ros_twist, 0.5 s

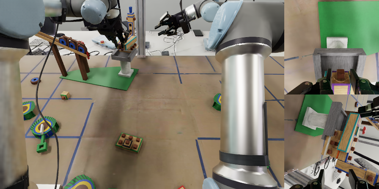R 860 -107 250, 9 87 -49, -17 50 85, 43. L 732 102 221, 30 -8 -95, 27 96 0, 33. Camera -67 -31 587, 74 2 -67, 2 -100 -1

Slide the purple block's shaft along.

right_twist: {linear: {x: 0.000, y: 0.000, z: 0.000}, angular: {x: 0.00, y: 0.00, z: 0.00}}
right_gripper: {position: 0.044}
left_twist: {linear: {x: 0.000, y: 0.000, z: -0.009}, angular: {x: 0.00, y: 0.00, z: 0.00}}
left_gripper: {position: 0.033}
